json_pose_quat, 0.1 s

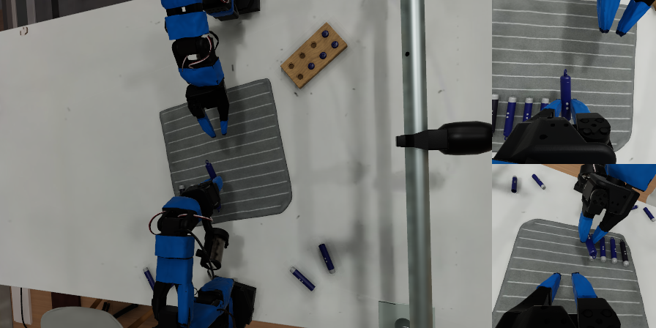R -2 -40 116, -3 80 -60, 94 23 27, 14. L 4 52 82, 2 -34 -94, -96 -28 8, 11. Camera -263 -25 665, 34 7 -94, -94 -1 -34
{"right": {"position": [-0.002, -0.040, 0.116], "rotation": [0.266, -0.504, -0.738, -0.362], "gripper": 0.014}, "left": {"position": [0.004, 0.052, 0.082], "rotation": [0.133, 0.793, -0.585, 0.108], "gripper": 0.011}}

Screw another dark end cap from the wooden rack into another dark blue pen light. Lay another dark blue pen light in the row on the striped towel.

{"right": {"position": [-0.016, -0.044, 0.115], "rotation": [0.249, -0.467, -0.771, -0.353]}, "left": {"position": [0.010, 0.063, 0.073], "rotation": [0.102, 0.829, -0.544, 0.077], "gripper": 0.000}}
